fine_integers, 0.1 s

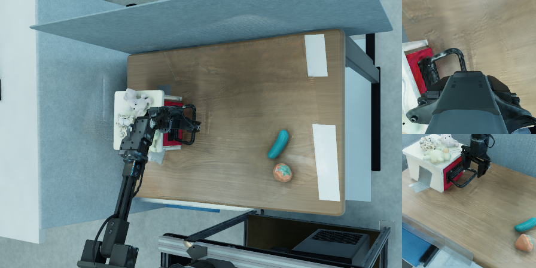R 372 37 84, 1 0 -100, -16 -99 0, 45. Camera 380 -479 913, -3 50 -87, 5 -86 -50
37180,3691,8416,-31284,2509,-229,4525

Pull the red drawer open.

36903,3268,5060,-31302,2525,15,4572
